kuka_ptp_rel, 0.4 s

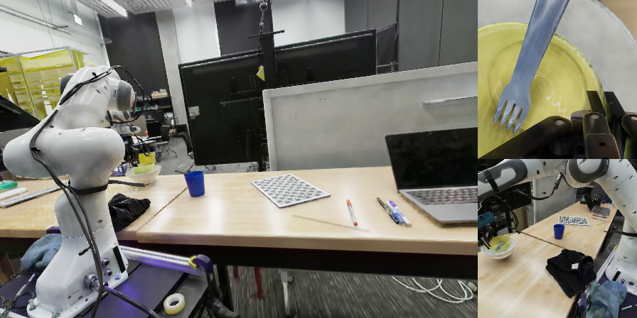R joints 25 48 20 -68 -24 99 54, 575 397 96, -7 -25 -96, 12 96 -26, 6. Camera -380 -594 367, 90 37 -23, 35 -93 -12

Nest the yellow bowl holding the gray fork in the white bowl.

PTP_REL {A1 0.00, A2 1.44, A3 -0.43, A4 -0.99, A5 -0.33, A6 2.49, A7 0.66}
GRIP(0.0)
